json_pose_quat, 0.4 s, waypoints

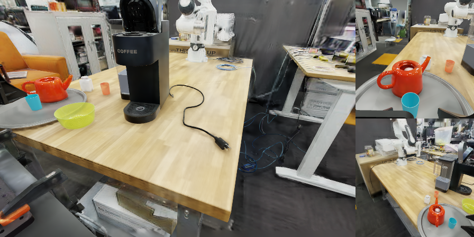R 289 300 88, 93 34 -10, 35 -94 2, 74. Camera 130 -445 323, 73 46 -51, 54 -84 2
{"arm": {"position": [0.289, 0.300, 0.088], "rotation": [0.111, -0.729, -0.137, -0.662], "gripper": 0.074}}

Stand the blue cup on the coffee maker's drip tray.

{"arm": {"position": [0.294, 0.314, 0.073], "rotation": [0.111, -0.728, -0.132, -0.664]}}
